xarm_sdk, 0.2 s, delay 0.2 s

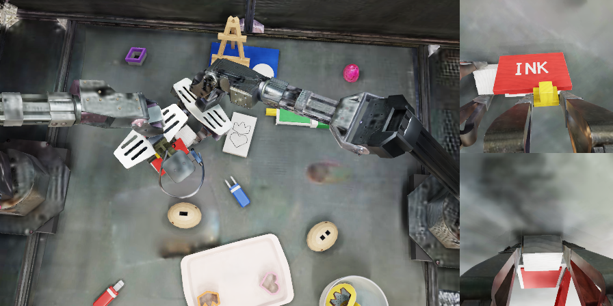R 154 118 16, -27 26 -93, -70 -72 0, 38. L 89 171 87, -6 -4 -100, -72 69 2, 24. Camera -149 16 1015, 25 1 -97, 7 -100 1
right.set_servo_cartesian([153.5, 117.8, 15.9, 180.0, 22.1, -44.1])
right.set_gripper_position(498)
left.set_servo_cartesian([88.9, 171.2, 86.9, 179.1, -4.1, -133.7])
left.set_gripper_position(311)

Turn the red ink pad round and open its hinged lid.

right.set_servo_cartesian([154.4, 111.9, 4.0, 178.8, 21.1, -44.6])
right.set_gripper_position(0)
left.set_servo_cartesian([61.2, 141.4, 87.7, 180.1, 12.0, -135.4])
left.set_gripper_position(234)
